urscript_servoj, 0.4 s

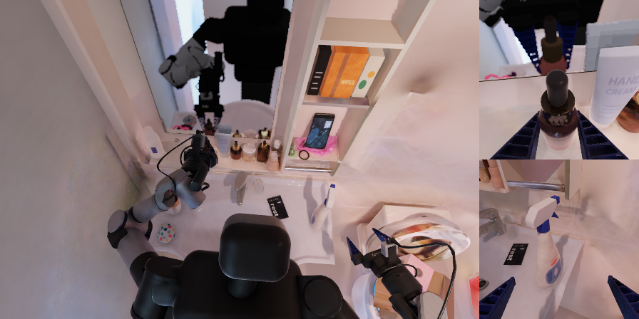R joints 75 -52 -51 -124 12 -42 -9, 241 -414 235, 88 38 -29, 39 -92 -1, 103. L joints -50 49 -18 -130 25 91 41, 523 169 301, 90 -8 -43, -9 -100 0, 40. Camera -112 0 1238, 53 3 -85, 8 -100 1
servoj([1.3162, -0.9045, -0.8854, -2.1686, 0.2106, -0.7359, -0.1604]) # right
rq_move(0) # right
servoj([-0.8762, 0.8614, -0.3123, -2.2763, 0.4442, 1.5939, 0.7139]) # left
rq_move(155) # left

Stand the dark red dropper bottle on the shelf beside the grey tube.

servoj([-0.8628, 0.8755, -0.3417, -2.2681, 0.4316, 1.5583, 0.6920]) # left
rq_move(192) # left
